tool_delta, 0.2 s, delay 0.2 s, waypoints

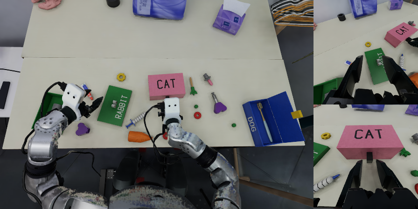R 66 653 190, -7 58 81, 100 1 9, 31. L -193 553 187, 43 55 71, 85 0 -52, 45. Camera 691, 3 96 27, 100 -3 0

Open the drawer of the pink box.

R501502513500500500501 L500500501500500500501
